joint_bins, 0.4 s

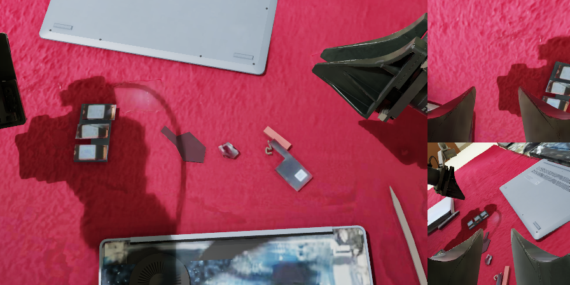R joints -6 126 58 86 -63 46, 465 -104 137, 52 84 14, 78 -40 -49, 32. L joints 9 106 76 -26 -3 -2, 435 294 75, 55 13 -82, 20 -98 -2, 50. Camera 158 12 702, 35 2 -94, 1 -100 -2

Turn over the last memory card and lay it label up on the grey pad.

128 128 128 128 128 128 93 128 128 128 128 128 128 145
